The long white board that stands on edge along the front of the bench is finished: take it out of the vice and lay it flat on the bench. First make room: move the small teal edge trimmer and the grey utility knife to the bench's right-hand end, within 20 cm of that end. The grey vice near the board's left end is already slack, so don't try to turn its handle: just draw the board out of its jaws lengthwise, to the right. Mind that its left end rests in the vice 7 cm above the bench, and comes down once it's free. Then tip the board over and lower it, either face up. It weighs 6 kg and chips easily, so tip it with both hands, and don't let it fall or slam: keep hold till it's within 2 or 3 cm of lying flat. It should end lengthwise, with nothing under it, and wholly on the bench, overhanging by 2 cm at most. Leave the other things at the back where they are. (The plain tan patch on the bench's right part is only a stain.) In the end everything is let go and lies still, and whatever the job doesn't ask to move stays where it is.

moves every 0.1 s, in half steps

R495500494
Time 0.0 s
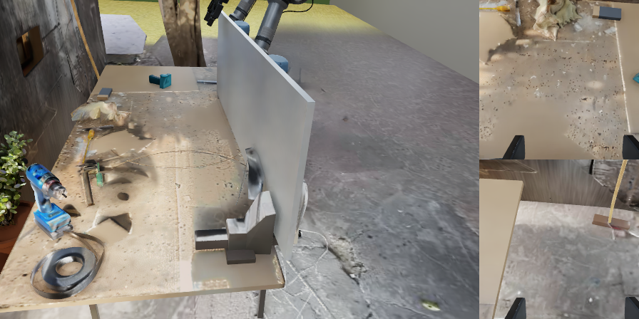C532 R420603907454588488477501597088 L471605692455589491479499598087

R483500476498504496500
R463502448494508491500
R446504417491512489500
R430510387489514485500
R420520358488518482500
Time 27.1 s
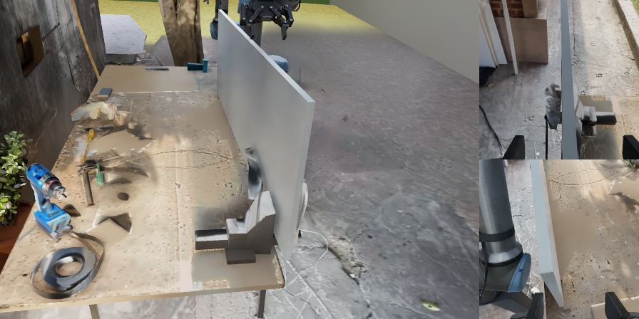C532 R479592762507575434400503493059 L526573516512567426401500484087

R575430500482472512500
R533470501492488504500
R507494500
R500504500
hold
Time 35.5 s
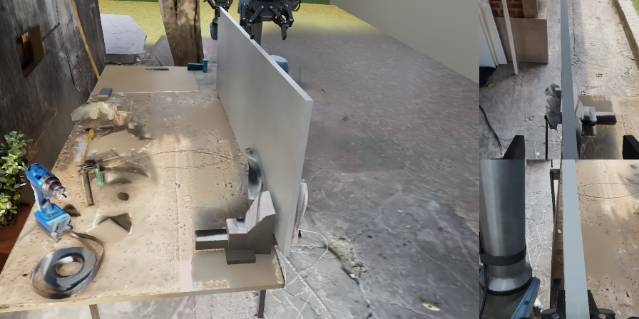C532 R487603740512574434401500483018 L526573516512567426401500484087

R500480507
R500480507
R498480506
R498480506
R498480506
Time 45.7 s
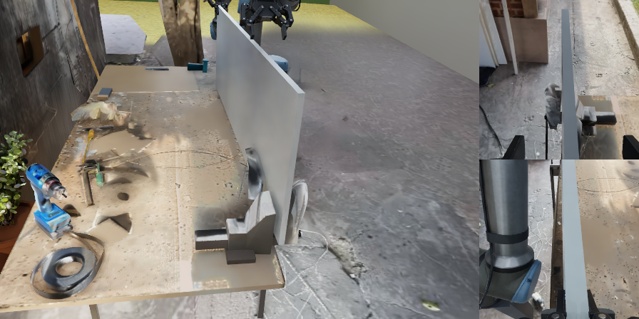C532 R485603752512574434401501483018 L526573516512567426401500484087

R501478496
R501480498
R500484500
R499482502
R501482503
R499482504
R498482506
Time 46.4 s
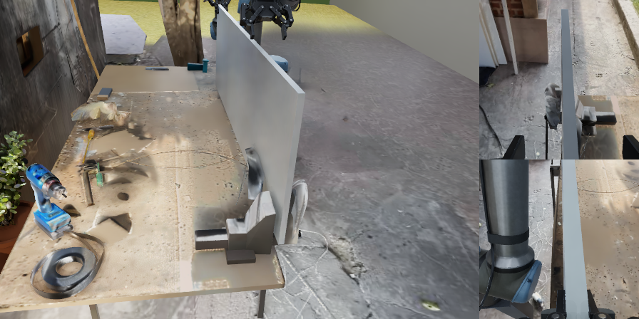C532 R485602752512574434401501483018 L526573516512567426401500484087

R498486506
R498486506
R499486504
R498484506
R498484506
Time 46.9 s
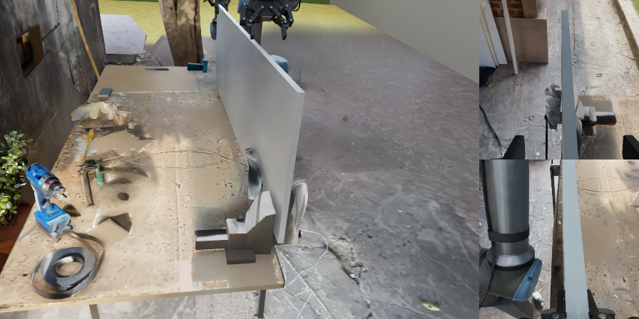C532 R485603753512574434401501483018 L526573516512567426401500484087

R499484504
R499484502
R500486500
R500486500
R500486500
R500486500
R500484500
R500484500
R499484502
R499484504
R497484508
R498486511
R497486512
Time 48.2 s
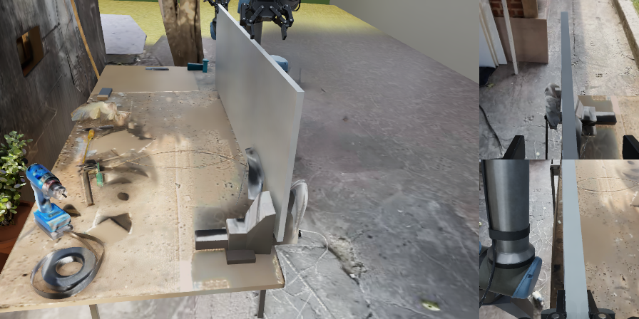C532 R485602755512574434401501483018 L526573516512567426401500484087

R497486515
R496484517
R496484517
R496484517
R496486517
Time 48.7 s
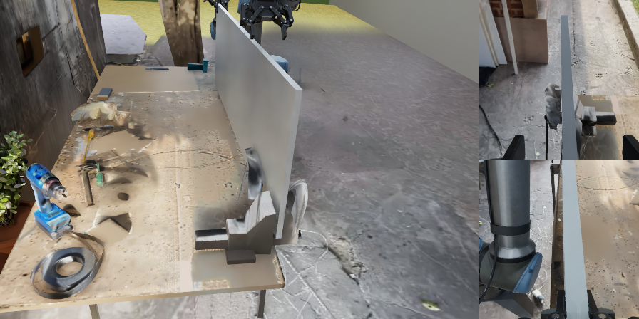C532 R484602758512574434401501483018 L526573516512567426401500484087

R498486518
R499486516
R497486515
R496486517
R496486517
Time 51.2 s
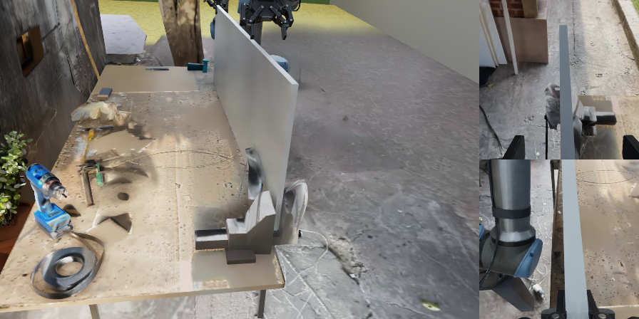C532 R482606767512574434401501483018 L526573516512567426401500484087

R500488500
R500490500
R500490500494500498490
R499490502
R499490502
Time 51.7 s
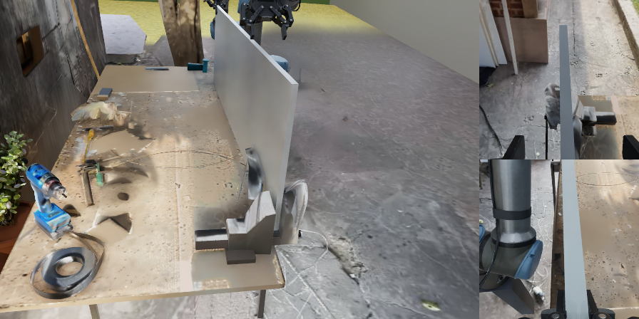C532 R483606767512573433401501483018 L526573516512567426401500484087

R499492502
R500492500
R500492500
R500492500
R500492500
R500492500
R500492500
R500492500
R500492500
R500492500 L500500500500500500460
R500494500 L500500500500500500460
R500496500 L500500500500500500460
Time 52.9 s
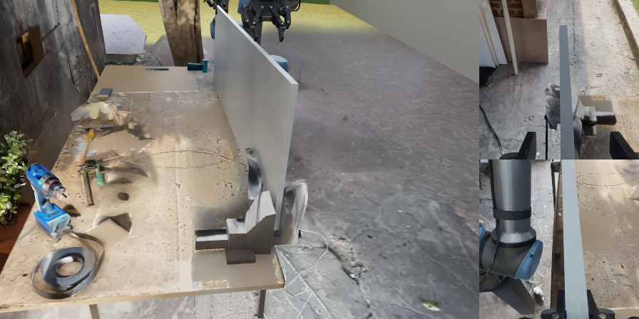C532 R483606767512573432401501483018 L526573516512567426401500484061

L500500500500500500471
R500496500497500501522 L500500500500500500487
R500496500500500500522 L500500500500500500494
R499496502500500500522
R499502502500500500512
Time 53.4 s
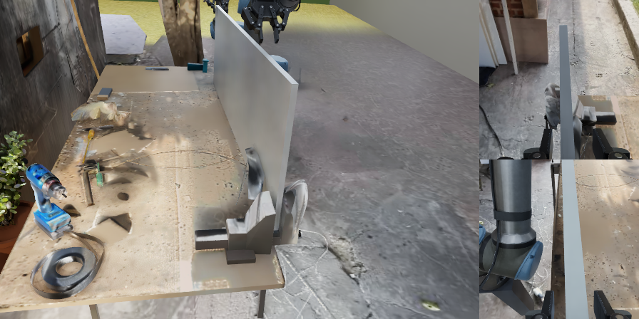C532 R482605767512572432401501483040 L526573516512567426401500484040

hold
hold
hold
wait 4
R501498498 L502510494
R501500496 L502520487
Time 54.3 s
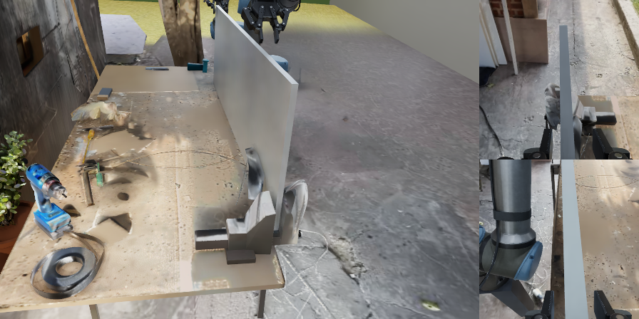C532 R482605767512572432401501483040 L526573516512566426401500483040

R502500494 L502530482
R502500494 L504530483
R502500494 L504528483
R502500494 L505528482
R502502494 L504530481
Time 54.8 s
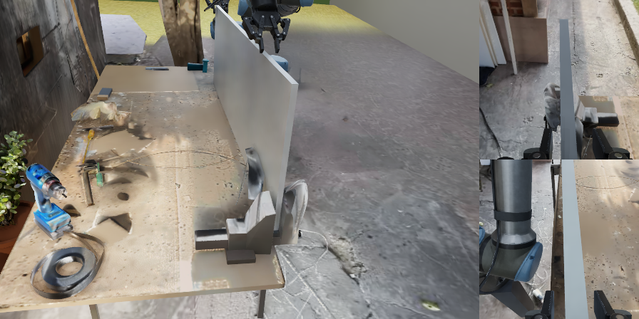C532 R483605766512572432401501483040 L527579512512566426401500483040

R501500496 L504528483
R501502496 L504528483
R502500494 L503526485
R502502494 L503526485
R502500494 L502522487
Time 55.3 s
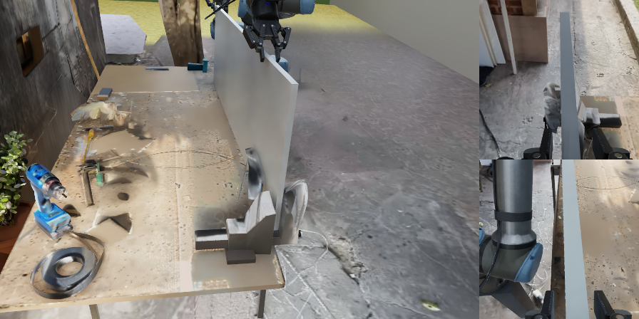C532 R483605765512572431401501483040 L528584509512566426401500483040

R501502496 L503522488
L501516491
R499502497502500501500 L503514492502498501500
R499500497 L501514491
R501500496 L501514491
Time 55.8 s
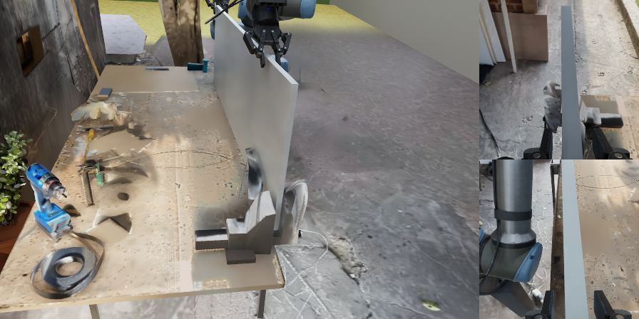C532 R483606765512572432401500483040 L528587507512567427401499483040

L503514492
L503512492
L503512492
R501500498 L502512494
L502508494
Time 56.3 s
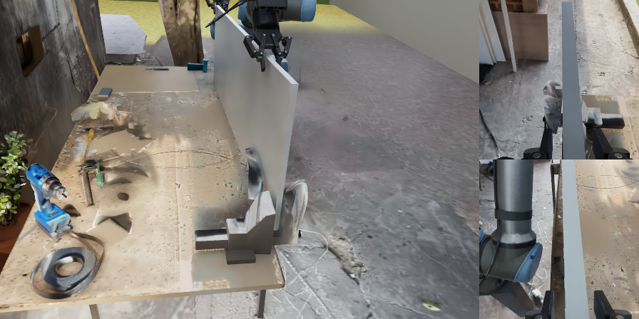C532 R483606765512572432401500483040 L529589505513567427402499483040

L501508496
R498500499 L501508496
L501508496
L501508496
R500500500 L501510496
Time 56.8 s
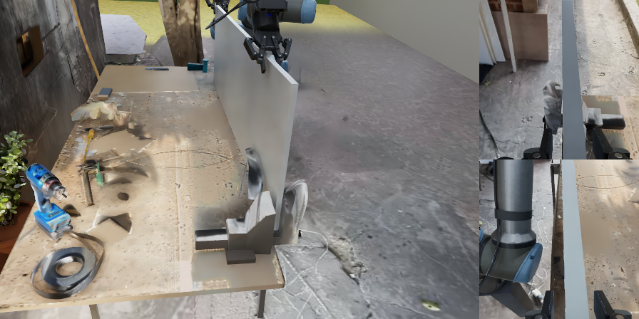C532 R483606764512572432401500483040 L529590505513567427402499483040

L501506496
L501506496
L501508496
L502508497
L502508497
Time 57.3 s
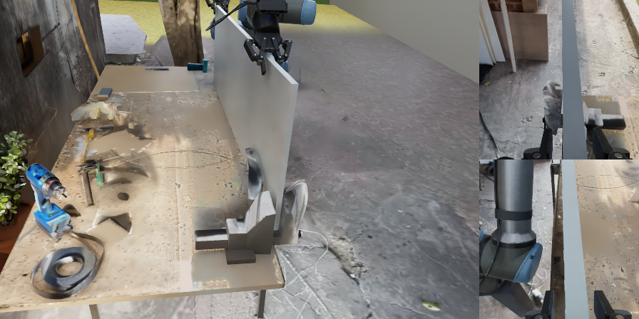C532 R483606764512572432401500483040 L529591504513567427402499483040

L501508496
L501508496
L501508496
L501504498
L501504498
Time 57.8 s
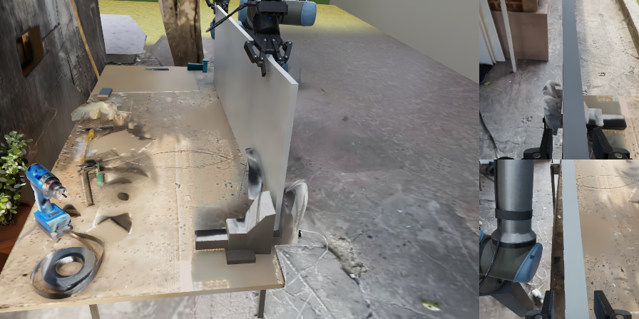C532 R483606764512572432401500483040 L529592503513567427402499483040

L500504500
hold
hold
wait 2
L500502500499500502460
L500502500499500502460
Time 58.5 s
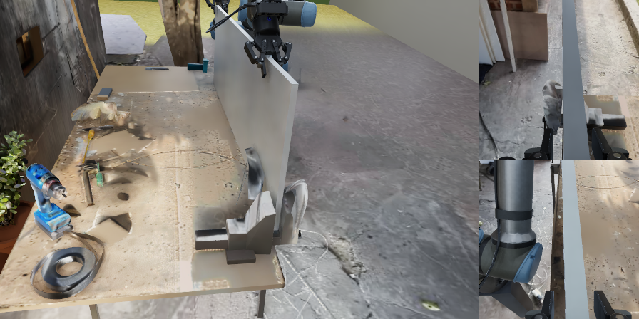C532 R483606764512572432401500483040 L529593503512567427402499483030

L502500501500500500461
L502494501498500499478
L502492501498500499481
L501490503497500501481
R499500502499498502500 L499488504500500500482
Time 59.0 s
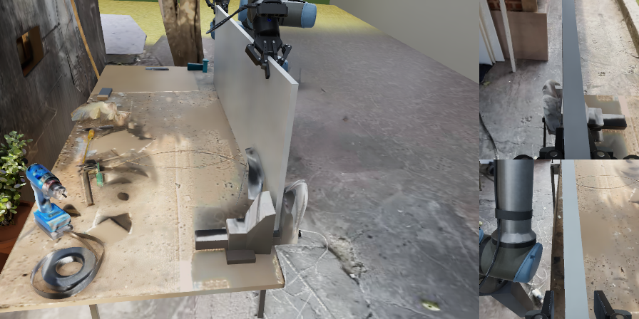C532 R483606764512572432402500483040 L529593503512567427401499483018

L499486504
R498500503 L498482506
R500500500 L500500500
L500500500
L503508492
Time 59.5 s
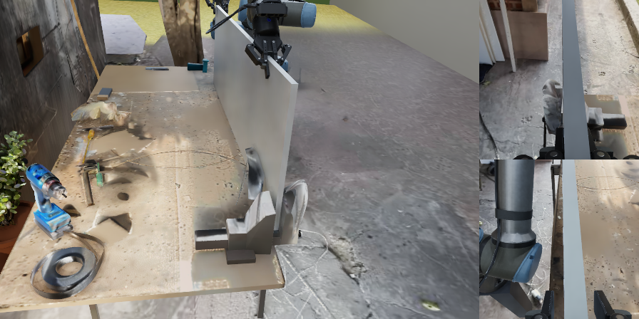C532 R483605764512572432402500482040 L529593503512567427401499483018

L502506504
L500502514
L500502517
L498500506
L492484490
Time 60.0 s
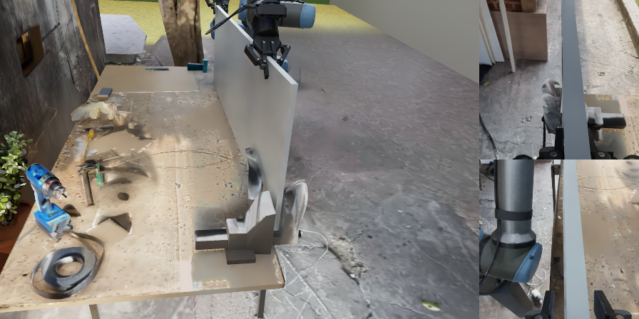C532 R483606764512572432402500482040 L528594504512567426401499483018

L494492491
L496490495
L497490505
L497492512
L499494502
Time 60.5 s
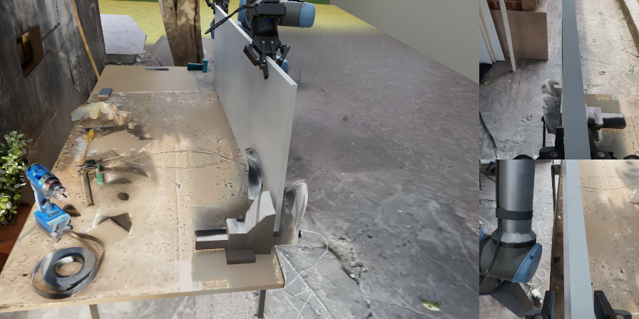C532 R483606764512572432402500482040 L528594503513567427402500483018

L498492513
L495492514
L495492511
L496492502
L496492502
L496492502
L496492502
L496492502
L496492502
L496492502
L496492502
R497500501 L498490503
L497488505
R496500502 L497484505
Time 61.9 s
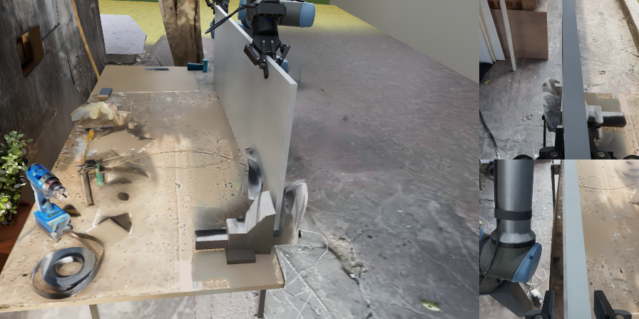C532 R483606764512572432402499482040 L528594505513567427402500483018

L497482505
R498500503 L495480507
R498500503498502499500 L495476507496500499490
R497500508 L496476509
R500500500500500500500 L500500500500500500490
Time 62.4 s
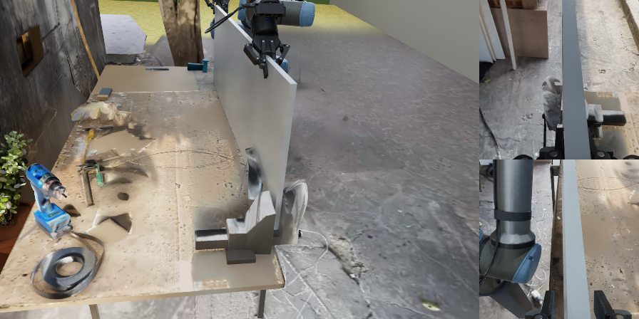C532 R482606765512572431402500483040 L528594505513568428402500483018

R500500500 L500500500
L499500497
hold
hold
hold
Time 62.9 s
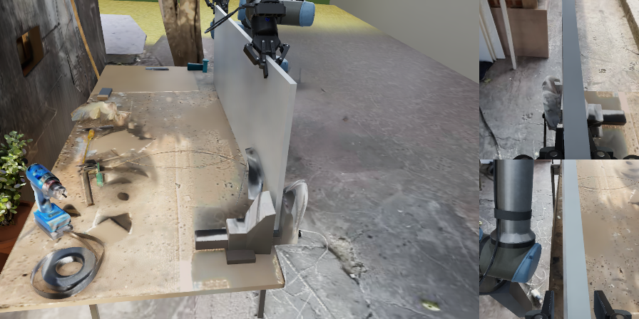C532 R482606765512572432402499482040 L528594505513568428402500483018

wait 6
R500500500498502499500
L501498498
R500500500 L500496500
R499500502 L500496500
L499492502497500501490
R499500502 L501490503
R499502502 L499488504496500499490
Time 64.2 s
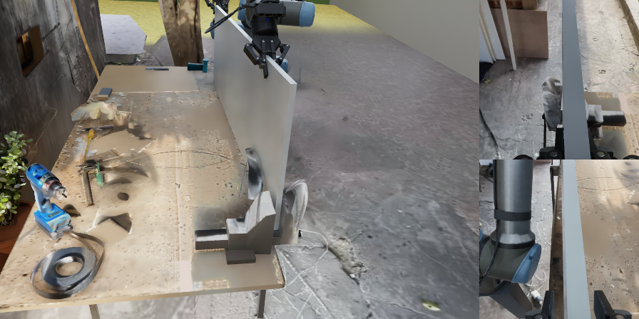C532 R482606765512572431402500483040 L528594505513568427402500483018

R499502504 L498486506
R498500506 L497484508
R498500506499500497500 L497482508
R498500506 L498482511496500499490
R500500500500500500500 L500500500500500500490
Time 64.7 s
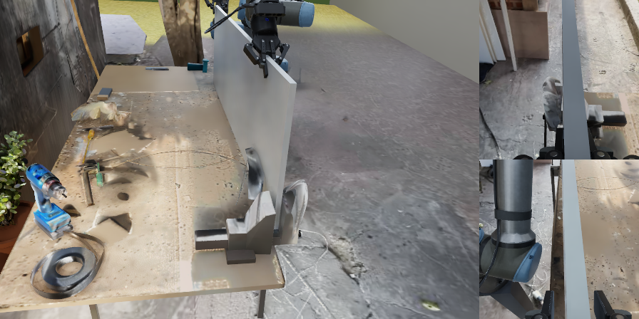C532 R482606766513571431401501483040 L528593505513567427402500483018

R500500500
L500498510
L501496496
L502502489
L501502491
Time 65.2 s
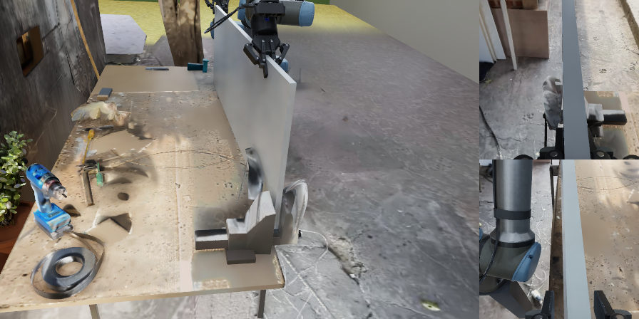C532 R482606766512571431401500483040 L528593505513568428401501483018

L503502492
L502502494
L502500489
L503502495
L502502489
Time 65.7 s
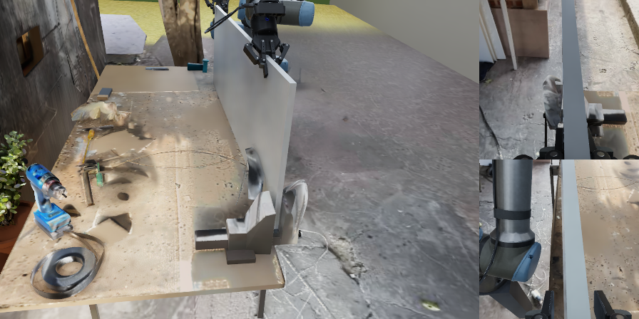C532 R482606766512571431401500483040 L528594506513568428401501483018

L502502489
L502500487
L504502491
L503500485
L505500486
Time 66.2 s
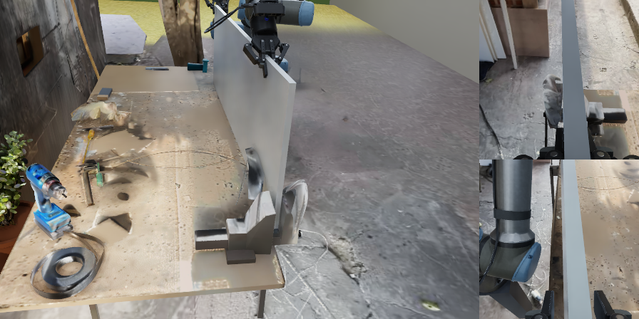C532 R482606766512571431401500483040 L528594506513568428401501483018

L505500486
R500500500499500497500 L503502495
R500500500500500500500 L500500500500500500490
L500500500
L499500504
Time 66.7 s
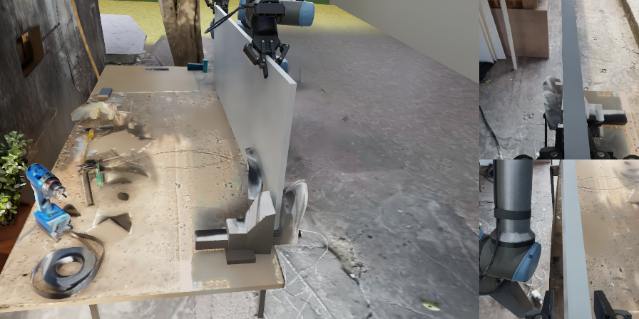C532 R482606766512571431401500483040 L528594505513568428401501483018

L500500500
L499508497
L501508496
L501508496
L499508497
L500504507
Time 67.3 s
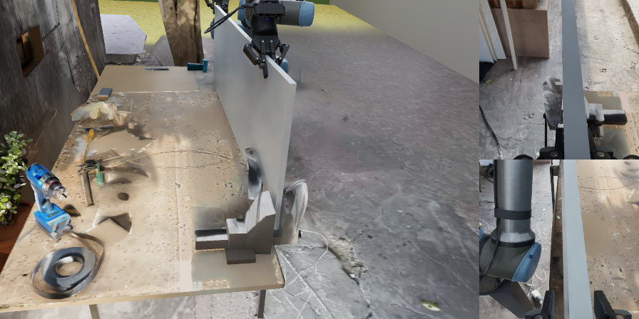C532 R482606766512571431401500483040 L528594505513568428401501483018

L499502516
L499502516
L497492505
L498500496
L499510494
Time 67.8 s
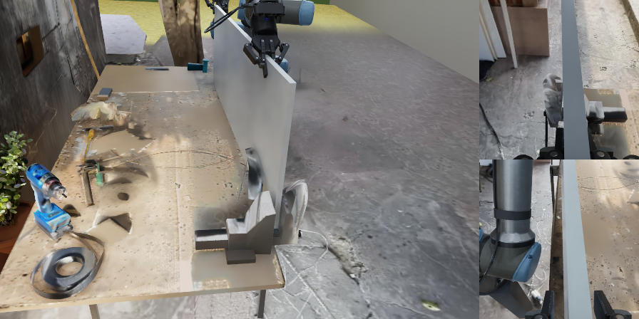C532 R482606766512571431401500483040 L528594506513569428401501483018

L499510494
L501508496
L499510497
L499510497
L499510497
L499510497
L499510497
L499510497
R502500501 L499508497
L499508497
L498506499
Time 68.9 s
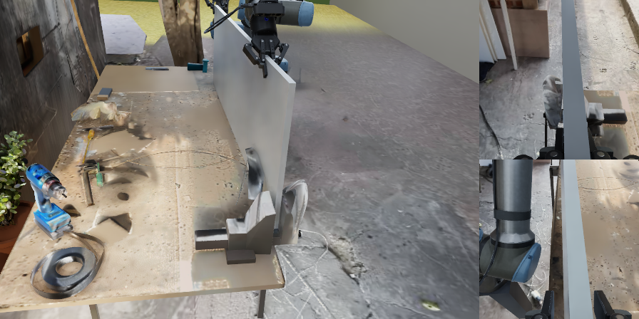C532 R482605766512571431401500483040 L528594506513568428401501483018

L500504500499500502490
R502502501 L500502500
R502502504 L499500502
R501502506 L498498503
R501500506 L497494505497500501490
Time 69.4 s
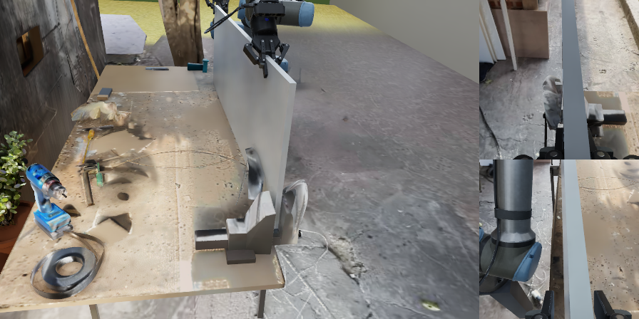C532 R482606766512571431401500483040 L528594506513567427401501483018

R499500504503500499500 L497492508
R500502507 L496492509
R498500506 L496490509
R498498506 L494488508
R498500506 L494486508
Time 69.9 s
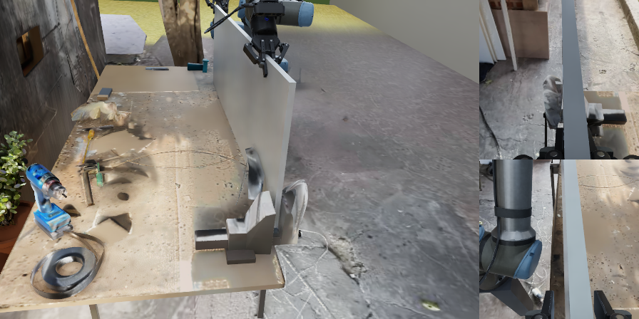C532 R482605768512572432401500483040 L528594507513567427401501483018

R500500507 L495484511
R498502506 L495484511
R498502506 L495482511
R500500500 L500500500500500500490
R500500500 L500500500
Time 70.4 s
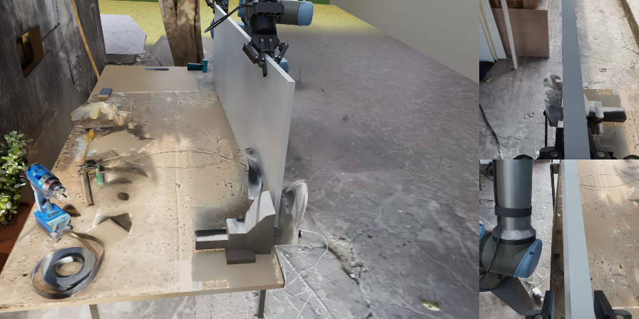C532 R482605768512572432401500483040 L528594508513568428402501483018

L499496497
L501498496
L500498493
L501498496
L500500500
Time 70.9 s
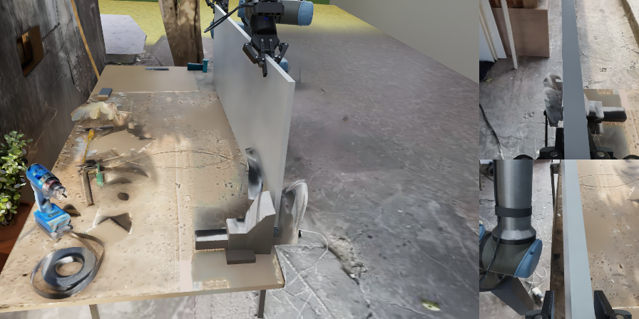C532 R482605768512572432401500483040 L528594508513568428401501483018

L499498497
hold
L499498502
L499498504
L501498506
L501498503
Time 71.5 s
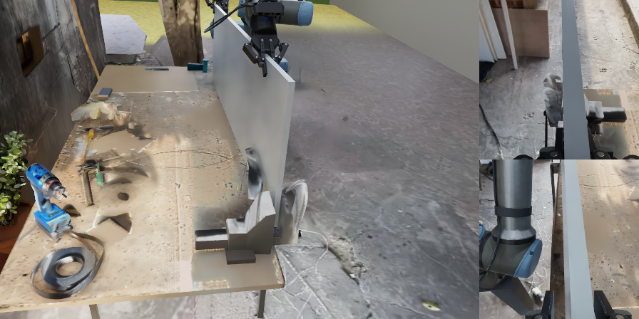C532 R482606768512572432401500483040 L528594508513568428401501483018

L500498500
hold
hold
hold
L500498500497500501521
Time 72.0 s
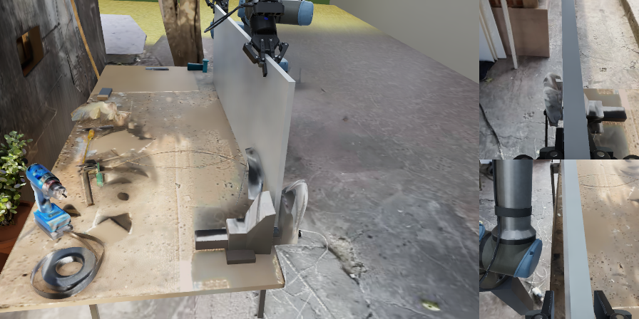C532 R482605768512572432401500483040 L528594508513568428401501483018

L498498499497500501521
L498498499498500499521
L500500500500500500512
hold
L500504500
